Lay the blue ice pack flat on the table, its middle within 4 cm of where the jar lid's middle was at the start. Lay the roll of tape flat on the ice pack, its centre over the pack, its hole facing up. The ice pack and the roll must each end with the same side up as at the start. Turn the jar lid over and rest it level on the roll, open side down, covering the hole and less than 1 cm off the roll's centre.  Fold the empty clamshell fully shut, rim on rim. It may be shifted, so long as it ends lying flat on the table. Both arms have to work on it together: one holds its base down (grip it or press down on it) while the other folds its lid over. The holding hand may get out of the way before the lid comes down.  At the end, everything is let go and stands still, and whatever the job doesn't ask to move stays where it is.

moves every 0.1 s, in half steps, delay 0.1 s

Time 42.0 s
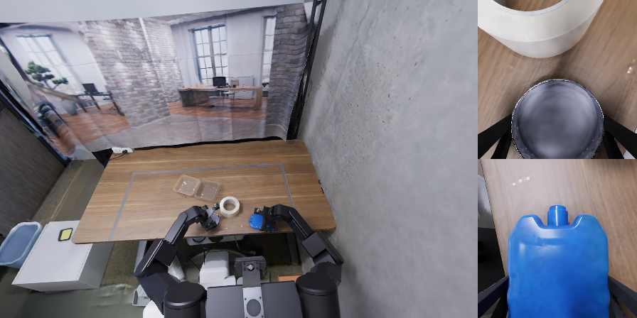C549 R535786380454588507515501599088e613750326 L466786381538590523552500415085e405743305

R496496502
R496496502
R496498500
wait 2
R498498500502498500514 L500500500500500500516
R498496500502498502513 L500500500500500500516
R482486502503500514511 L517488510507500487514
R463478504503500526500e498502498 L536478520515500475500
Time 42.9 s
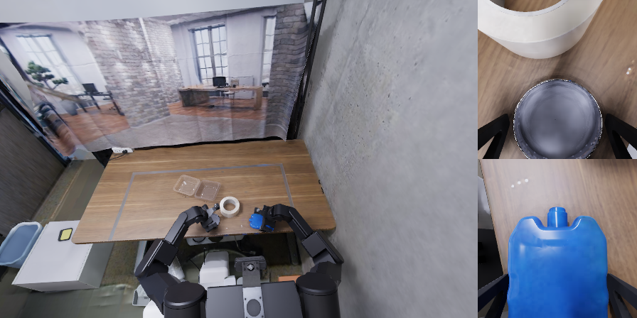C549 R534785381452587507515500599097e613750326 L467785381539589524552500415098e405744305

R445460507506500545500e493512491 L546450527520500466500
R435446506509500555500 L549426529522500460500
R478420516504506537500 L540390526515502473500
R524414517499508512500 L537368516507504491500
R574416520506532505500 L581374518518522480500
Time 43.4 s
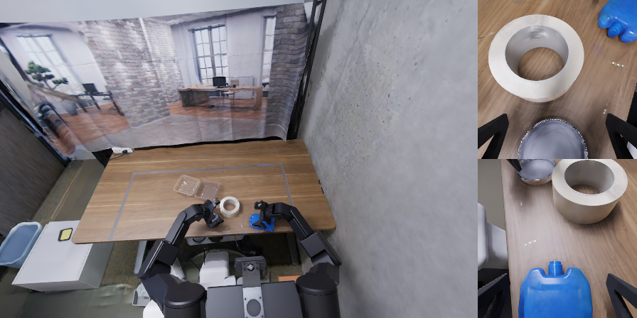C549 R524772383427568511516502599098e613752324 L476773386559575532552495415099e408746306

R612422525512556501500 L621388520528540459500
R619458480510560501500 L638456504519542452500
R601484452508558501500 L628498503511536455500
R587488430508556501500 L627524495503536474500
R588484424508558499500 L632532491499536492500
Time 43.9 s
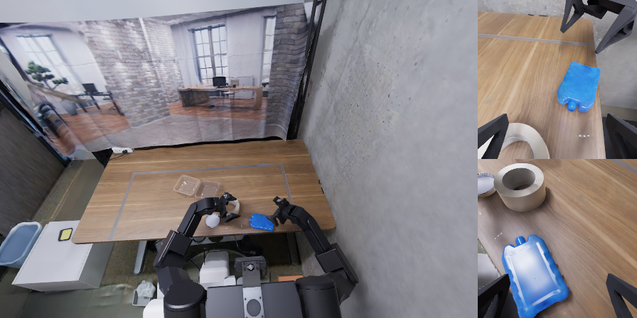C549 R550760386442565549563498577098e626752306 L506757386588544518521498402099e421748318

R578488419506552499500 L634532491499536506500
R566492420504546500500 L629528493503536514500
R552492441504532500500 L612538489505532511500
R539492456504518502500 L598546490504526502500
R520496478502510502500 L561550494498512500500
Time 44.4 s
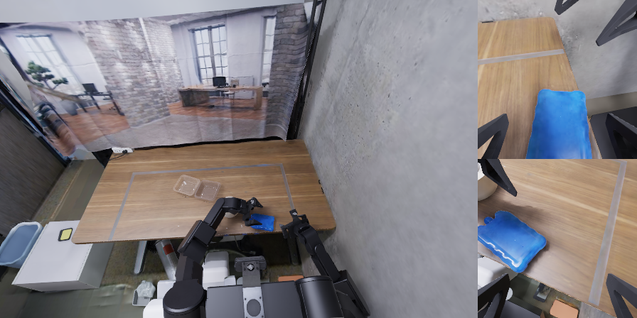C549 R569759371469564570589494545098e629756281 L538768380588547491489501401099e444748332

R507500487e492508479 L538542502
R499498494 L512518505
R498498496 L499506506
R500500496 L500496502
R500500496 L498496502
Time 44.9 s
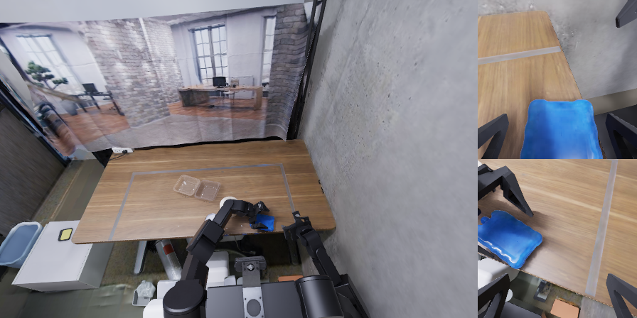C549 R570758370470564571590495542098e629757278 L545775380587548488486500401099e453749334

R500502496 L500496502
R498502496 L500496502
L498496502
L498496502
L500496502
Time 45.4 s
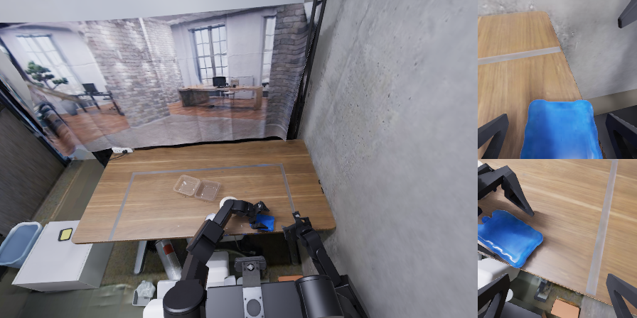C549 R570758369470564571590495542098e629757277 L545775380587547488486500401099e453749334

hold
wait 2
L494514497503502512500
L491528493504504522500
L482534494505504529500
L474536501507502533500
